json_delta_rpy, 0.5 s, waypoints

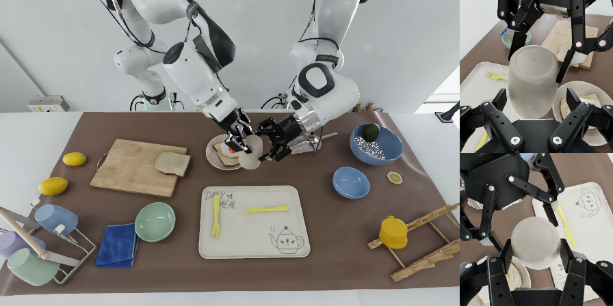R 547 48 249, 16 59 -79, 97 -26 0, 62. L 543 67 209, 21 -81 -55, -97 -25 1, 88. Camera 981 -35 795, -59 3 -81, 3 100 1

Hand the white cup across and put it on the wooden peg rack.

{"right": {"position": {"x": 0.1, "y": 0.0, "z": 0.2}, "grip": 0.26}, "left": {"position": {"x": 7.5, "y": -14.0, "z": -8.8}, "rotation": {"roll": 0.6, "pitch": -0.5, "yaw": 0.4}}}
